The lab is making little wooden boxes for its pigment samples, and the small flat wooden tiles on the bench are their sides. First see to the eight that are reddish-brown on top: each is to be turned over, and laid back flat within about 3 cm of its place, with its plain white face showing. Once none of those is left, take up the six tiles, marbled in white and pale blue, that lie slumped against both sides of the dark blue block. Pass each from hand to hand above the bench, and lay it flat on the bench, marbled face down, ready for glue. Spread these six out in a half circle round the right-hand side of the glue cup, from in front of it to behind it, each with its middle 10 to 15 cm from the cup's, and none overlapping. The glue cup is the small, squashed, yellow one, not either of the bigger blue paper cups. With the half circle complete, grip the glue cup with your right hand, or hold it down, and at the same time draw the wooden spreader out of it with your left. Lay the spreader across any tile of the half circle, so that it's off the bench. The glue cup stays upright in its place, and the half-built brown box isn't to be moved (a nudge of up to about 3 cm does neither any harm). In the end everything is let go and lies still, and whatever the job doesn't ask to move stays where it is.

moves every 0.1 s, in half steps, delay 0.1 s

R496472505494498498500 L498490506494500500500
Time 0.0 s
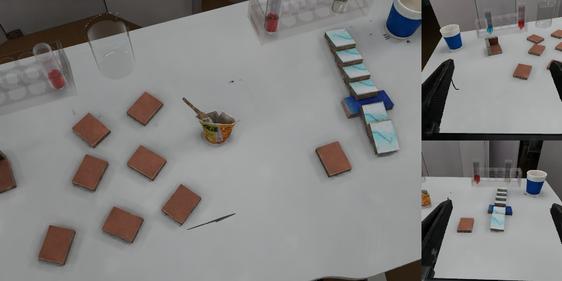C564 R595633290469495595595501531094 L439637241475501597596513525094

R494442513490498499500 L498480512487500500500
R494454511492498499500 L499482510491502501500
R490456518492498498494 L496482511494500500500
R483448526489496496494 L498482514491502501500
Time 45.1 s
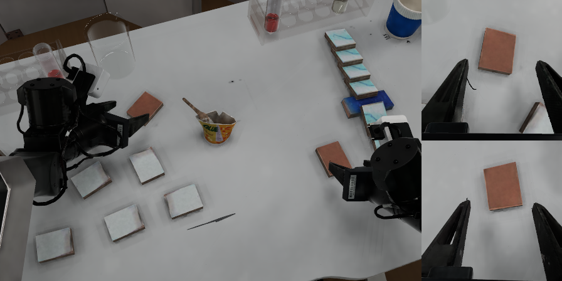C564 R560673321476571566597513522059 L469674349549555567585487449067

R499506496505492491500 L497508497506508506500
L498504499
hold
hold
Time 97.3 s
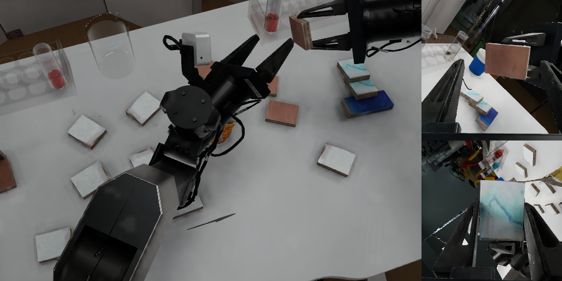C564 R539637361410540519523579444040 L528635356566480572547436439074

R492492493489502520490 L507496504505510485500
R492494493487500521490 L509502505505512485500
R488494492481500527490 L511496504507516479500
R493498496488500517490 L508500502506510487500
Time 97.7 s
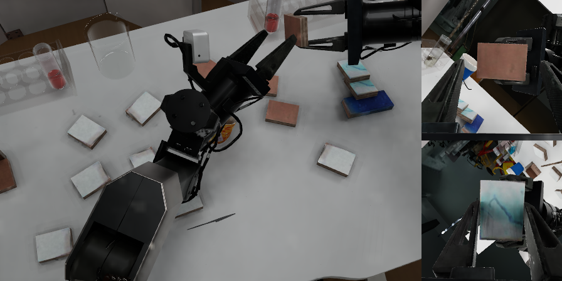C564 R536635360405527516510575435040 L529634356569469565533433433074

R499502496 L501506503
R501496498 L500502500
R501494498 L501492498
R501494498 L501494498
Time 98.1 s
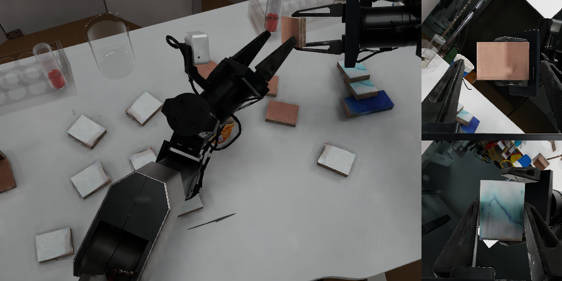C564 R535636360404523516506573432040 L530635357570466563529433432074

R501494498 L501496498
R501496498 L501496498
hold
R500496500
R500496500
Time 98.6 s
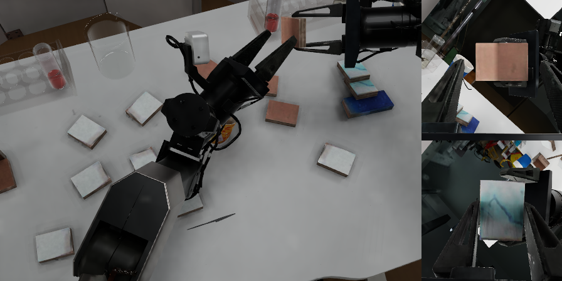C564 R535636360404523515506573432040 L530635357570466563529433432074

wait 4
L510498503
L517498507
L518500508
L519508506
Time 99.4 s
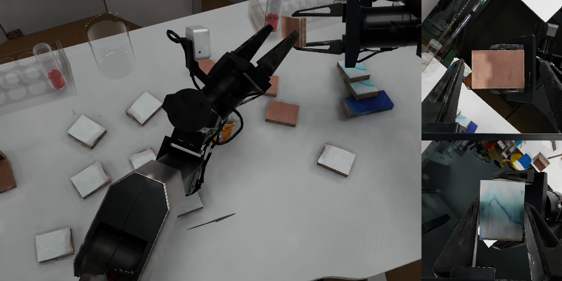C564 R535635360404523515506573432040 L531632357570464562529434431074

L519510506
L517508506
L517508506497500501500
L513510504
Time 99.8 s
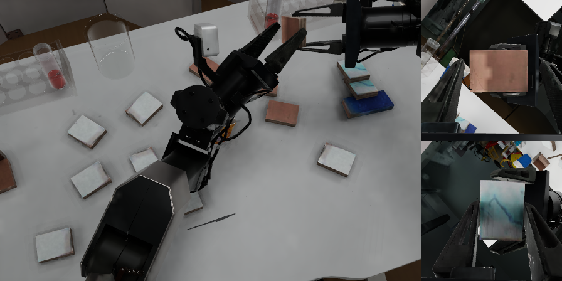C564 R535635360404523515506573432040 L534633359570465562528433431074

L508508502497500501460
L504508501498498499460
L503506499500498500460
L505506497500500500460
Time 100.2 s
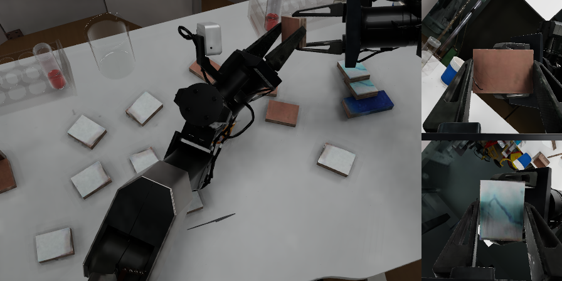C564 R535635360404523515507573432040 L534633359570466563529433432056

L505504497500500500460
L505504497500500500460
L505504497
L505502497
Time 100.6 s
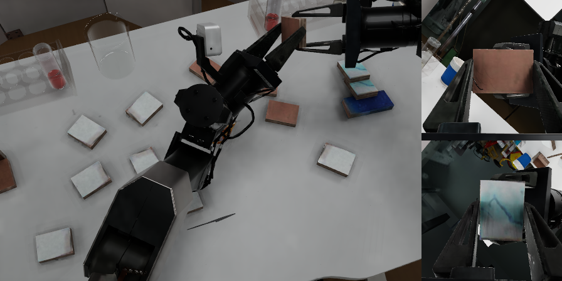C564 R535635360404523515507573432040 L534633359569465563529433432056

L504502499
L504502499
L505504497
L503502499
hold
R500500500500500500523
R500500500500500500523
R500500500500500500519
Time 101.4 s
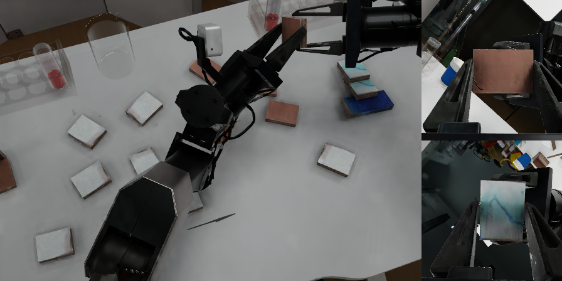C564 R535635360404523515507573432051 L535634359569465563528433432056

L490498505
L487498506
L487498506
L492498504
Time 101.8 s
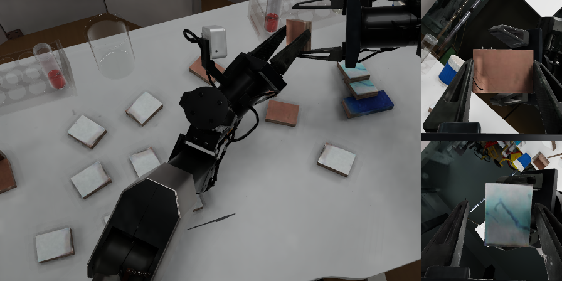C564 R535635360404522515507573432061 L536634358570466563528433432056

R521506507504500495500 L480504489498498506490
R542512512508500488500 L466510476496498511490
R563520520513500479500 L470522463496494520490
R568522524519498475500 L483534455496492524490
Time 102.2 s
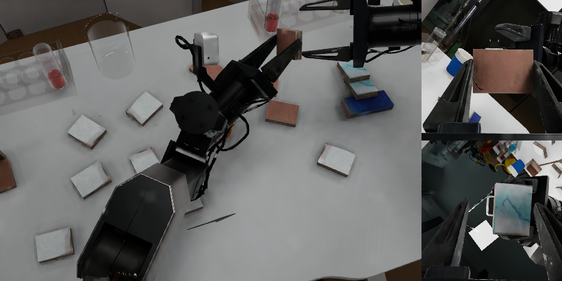C564 R540638361405528515512576436061 L532637356571471565534433433056

R548514520512500483500 L497530463494496517490
R546524519511500480500 L509536465492496518490
R555538520517496472500 L514546463494494525490
R557542525517496468500 L520550458491496529490
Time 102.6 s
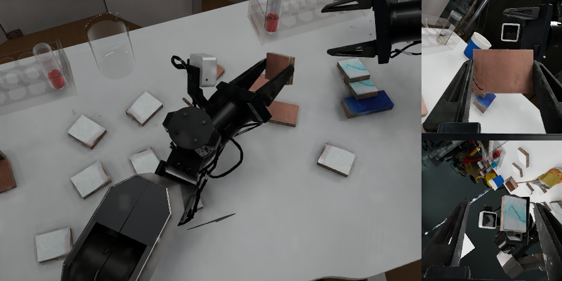C564 R551642364410541518527581447061 L530645349571485568547438437056

R553542523517496468500 L523552461490498530490
R544540519517492468500 L521546469490498530490
R541540517517492468500 L519542473491498529490
R533538515515490467500 L517538474493498529490
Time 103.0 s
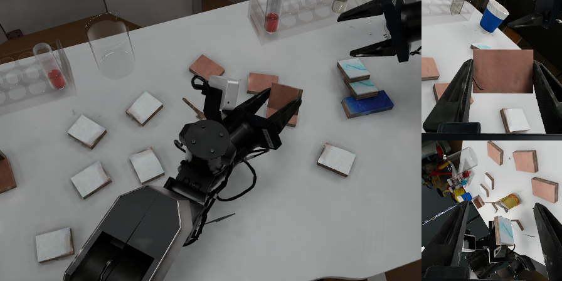C564 R560650368422559521548578461061 L533656343571505570561446442056

R530538512514488469500 L516536476492498531490
R524534510514488469500 L515532480492500531490
R522534509513488466500 L516528484493502529490
R517532507512484468500 L513524487491502529490
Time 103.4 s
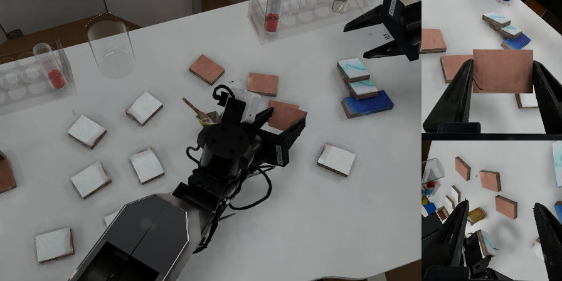C564 R568658371438575523571566475061 L536666338567527570574460445056

R513532506512482468500 L512522489493502529490
R510532503509482467500 L511516491493502527490
R506528502509482467500 L511516491493502527490
R503524503509480467500 L510514495493504529490
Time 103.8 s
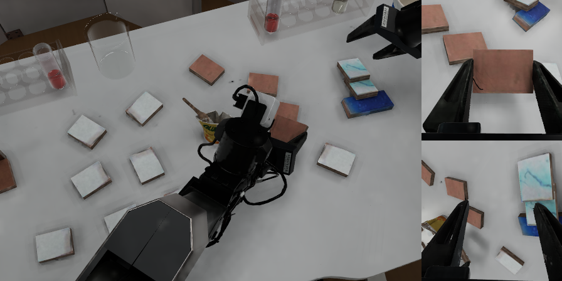C564 R571663372455586524587548490061 L537672336560545566580473446056

R502524501507480466500 L510512495491506529490
R500524500504480468500 L509510497491506527490
R498520499503480472500 L507512498491506527490
R496514499502486482500 L506508500494504517490
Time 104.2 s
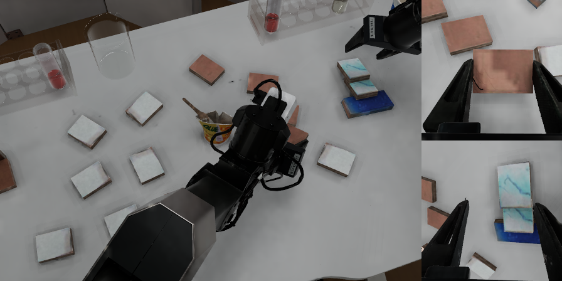C564 R572667373471593523596529502061 L537674335553559561582484444056

R498514499502486480500 L506510500494504517490
R500516500500482473500 L504512499493506523490
R496512499500486481500 L507508498494504517490
R494512498499484479500 L506506500494504517490
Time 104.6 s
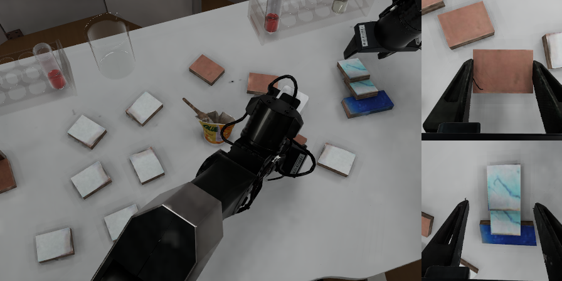C564 R573669373484596522598514512061 L537677335546569556581493442056

R501514498499480470500 L504510499490508524490
R494512500499486483500 L506506502495504515490
R492508499497494495500 L506500502
L504500499
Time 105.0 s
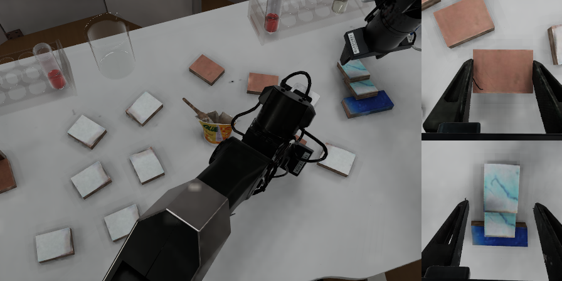C564 R572671372495598521598500521061 L537679335539577551580499440056

L503498499
L504498499
L504498499
L504498499
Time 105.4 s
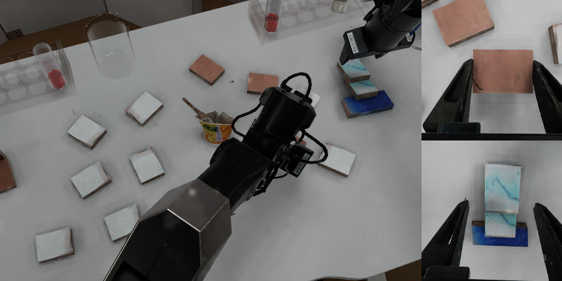C564 R572671373495598521598500522061 L537679335539577551580500440056

hold
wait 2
R501520504 L501508503
R501542511 L503518505
R499550508 L503522505
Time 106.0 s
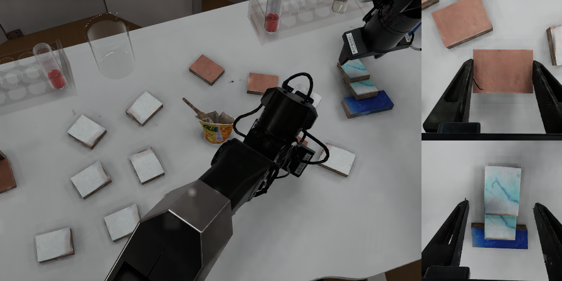C564 R572674374495598521597500522061 L538679335539576552580500440056

R501546503 L501524503
R501534503 L501518503
R502526501 L501512503
R503516499500502500460 L501508503500500500514
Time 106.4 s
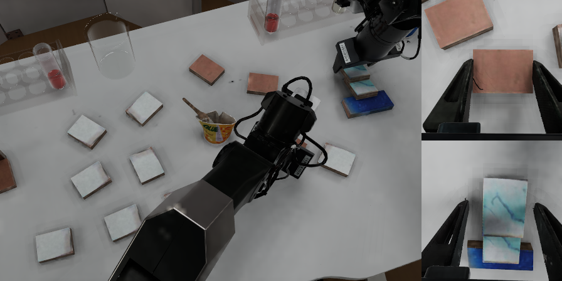C564 R572681375495598520597500523061 L538683336539576552580500440056

R503508499500502500460 L500504500498500499514
R502502501500500500460 L500502500498500499511
R502500501500500500460
R503500499499502502460 L498504499
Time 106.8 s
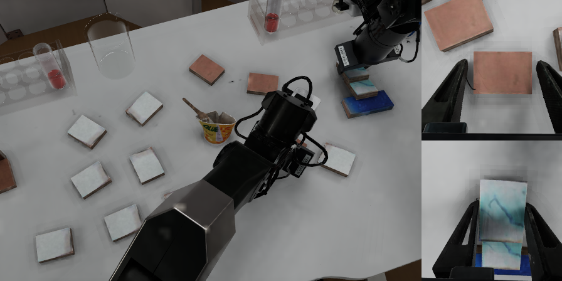C564 R572682374495598520597500523040 L539683336539576552580500440068

R502500501499502502460 L498504499
R502500501
R499476497499504508490 L497478501502500494500
R495452496499510516490 L497454503506498489500
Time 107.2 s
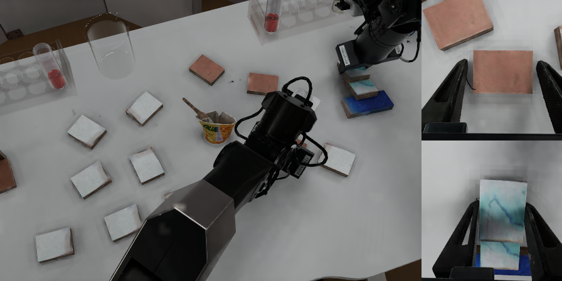C564 R572682374495598520598501522040 L539683336539576551580499440068

R483418494500516525490 L491426510509496480500
R472398495503520530490 L484410518511494472500
R461398490502520532490 L473414525512492470500
R458406487500518532490 L469424526512492470500
